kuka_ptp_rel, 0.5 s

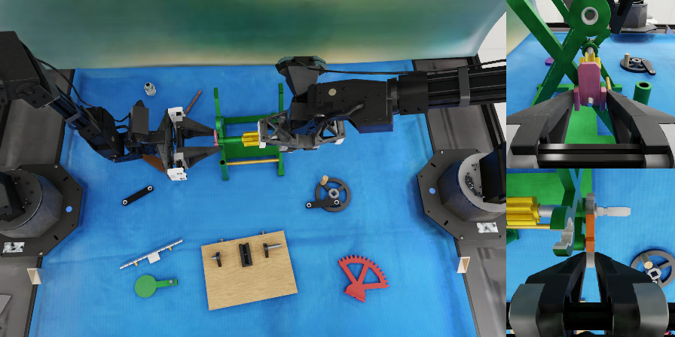R joints -9 7 17 -8 61 82, 89 -85 126, 15 7 -99, 5 -100 -6, 7. L joints 31 28 58 28 -87 -3, 121 76 90, 5 -100 1, -100 -5 0, 30. Camera -207 3 771, 36 -1 -93, -3 -100 0

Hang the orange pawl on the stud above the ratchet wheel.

R: PTP_REL {A1 0.09, A2 1.03, A3 -1.52, A4 0.01, A5 1.81, A6 -0.02}
R: GRIP(0.0)
L: GRIP(23.8)
